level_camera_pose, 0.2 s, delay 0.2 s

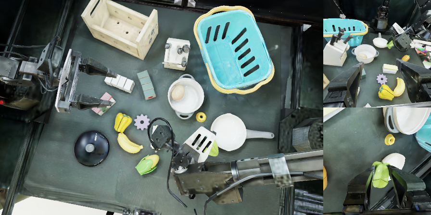R 111 617 22, 29 88 39, 48 -48 73, 26. L -128 495 145, 96 24 -10, -5 -20 -98, 68. Camera 699, 0 98 20, 100 0 0
R528654256529588539548452573026 L468624286596524490495480402068

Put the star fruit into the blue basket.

R531634273515592536545461581022
